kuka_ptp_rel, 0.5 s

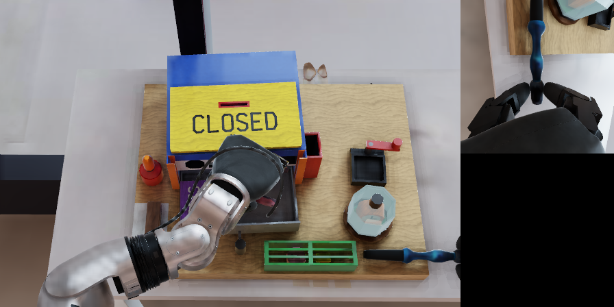R joints 0 -65 37 15 -6 1 -44, 272 -311 47, 47 19 -86, 87 2 49, 18, tips -11 64 126, -11 90 123, -47 34 57. L joints -54 26 -66 3 41 37 -22, 338 -9 95, -5 -17 -98, 76 -64 7, 14, tips 23 67 118, 27 87 123, 51 33 44. Camera 3 2 892, 45 3 -89, 4 -100 -1

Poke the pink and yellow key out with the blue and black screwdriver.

R: GRIP(0.0)
L: PTP_REL {A1 1.00, A2 -0.13, A3 0.05, A4 1.12, A5 -0.32, A6 -1.04, A7 1.88}
L: GRIP(0.0)
